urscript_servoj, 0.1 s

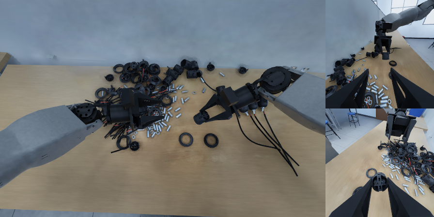R joints -24 -32 51 81 -7 11 71, 443 -2 118, -33 79 -51, 90 43 7, 36. L joints 13 56 -56 -88 44 -29 41, 438 152 149, 23 -97 -12, -97 -23 -2, 54. Torso joints -171. Base. Head 0 62. Camera 247 122 573, 42 4 -91, 8 -100 -1
servoj([-0.4109, -0.5661, 0.8976, 1.4157, -0.1308, 0.1836, 1.2351]) # right
rq_move(153) # right
servoj([0.2301, 0.9730, -0.9710, -1.5435, 0.7642, -0.5059, 0.7225]) # left
rq_move(103) # left
set_torso([-0.171])
set_base([0.000, 0.000, 0.0000])
set_head([0.0000, 1.0893])

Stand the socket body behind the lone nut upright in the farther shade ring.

servoj([-0.4387, -0.5725, 0.9469, 1.4732, -0.0161, 0.1025, 1.2159]) # right
rq_move(188) # right
servoj([0.2299, 0.9734, -0.9710, -1.5435, 0.7677, -0.5063, 0.7226]) # left
set_base([0.000, 0.000, -0.0001])
